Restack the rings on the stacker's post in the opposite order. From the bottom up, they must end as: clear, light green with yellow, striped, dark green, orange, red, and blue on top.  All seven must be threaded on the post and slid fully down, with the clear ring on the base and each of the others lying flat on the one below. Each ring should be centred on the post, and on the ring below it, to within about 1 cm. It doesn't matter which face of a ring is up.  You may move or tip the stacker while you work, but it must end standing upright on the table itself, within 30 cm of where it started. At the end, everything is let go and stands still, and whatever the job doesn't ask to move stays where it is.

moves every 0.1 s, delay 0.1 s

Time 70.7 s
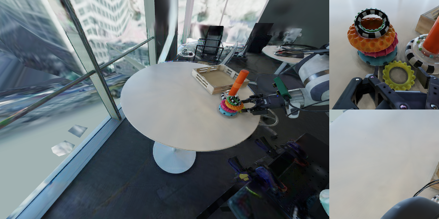C546 R611611365424556532538500592075e643466297

R498511506
R498511506
R498511506
R498511506
R498511505
R499508504
R500505502
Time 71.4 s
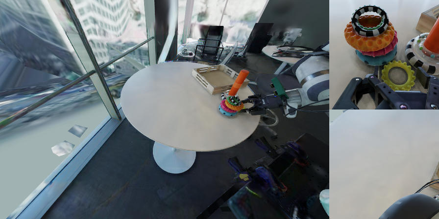C546 R610613366424557531538500593075e642467298

R502502502
R503500501
R503499501
R503499501
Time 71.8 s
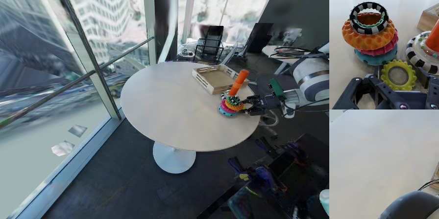C546 R610614367424558530537500593075e641468299

R503499501
R503499500
R502499500
hold
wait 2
